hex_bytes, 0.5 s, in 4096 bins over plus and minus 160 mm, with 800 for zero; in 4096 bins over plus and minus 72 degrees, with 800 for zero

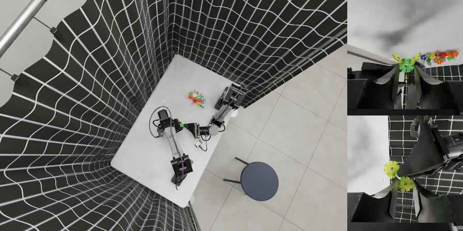R 91 1250 190, -99 10 -3, -10 -100 1, 30. L 56 1257 194, 32 94 8, -39 5 92, 30. Camera 1385, 1 98 21, 100 -1 0

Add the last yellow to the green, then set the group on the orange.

8057C07F48188147E5FFF7FB8387E17D97FA7FFFFF
